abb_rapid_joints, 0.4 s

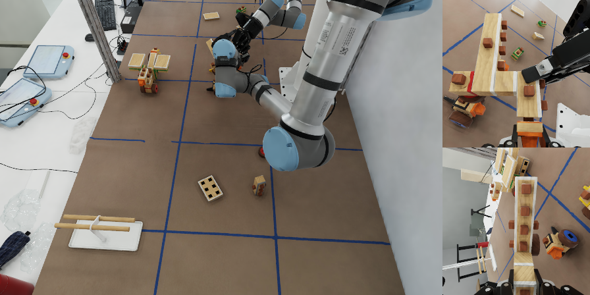R joints 10 -63 100 -33 61 119, 380 27 203, 62 61 -49, -37 -32 -87, 32. L joints -37 -114 -96 -148 -136 -30, 352 101 191, -21 -66 -72, -83 -27 49, 31. Camera 385 1124 1007, 2 -57 -82, -100 -4 0
T_ROB_R: MoveAbsJ [10.2,-63.1,100.3,-33.4,60.8,119.0], vmax, fine, tool0;
T_ROB_R: g_MoveTo 31.9;
T_ROB_L: MoveAbsJ [-36.6,-114.1,-96.4,-147.8,-135.9,-30.5], vmax, fine, tool0;
T_ROB_L: g_MoveTo 31.2;

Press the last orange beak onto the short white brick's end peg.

T_ROB_R: MoveAbsJ [10.2,-63.1,100.3,-33.5,60.7,119.0], vmax, fine, tool0;
T_ROB_R: g_MoveTo 0.0;
T_ROB_L: MoveAbsJ [-36.6,-114.7,-96.1,-147.6,-135.8,-30.6], vmax, fine, tool0;
T_ROB_L: g_MoveTo 0.0;
